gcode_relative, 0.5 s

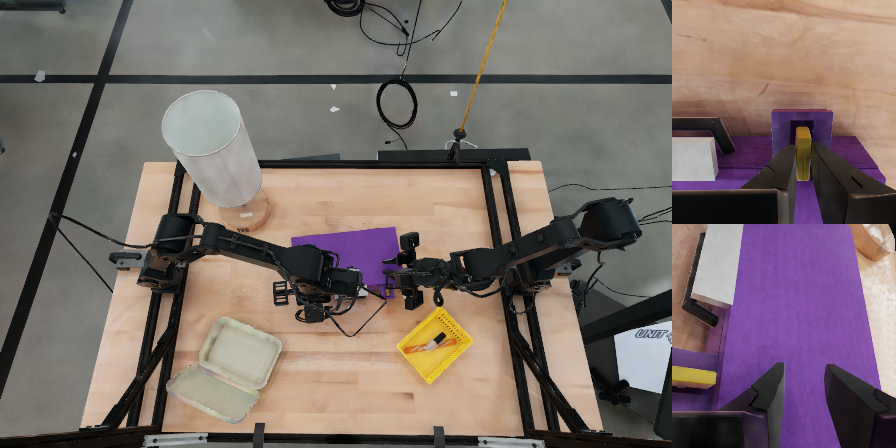R 20 -112 90, 32 73 -60, 82 11 56, 19. L -52 69 66, 0 0 -100, -12 99 0, 7. Camera -299 4 1055, 41 1 -91, 1 -100 -1

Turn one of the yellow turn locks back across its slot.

T1 G91 G1 X0.0 Y-0.2 Z-0.7 A0.0 B0.0 C0.0 S18.8
T2 G91 G1 X-0.4 Y0.1 Z-0.8 A0.1 B-0.9 C-23.0 S0.0
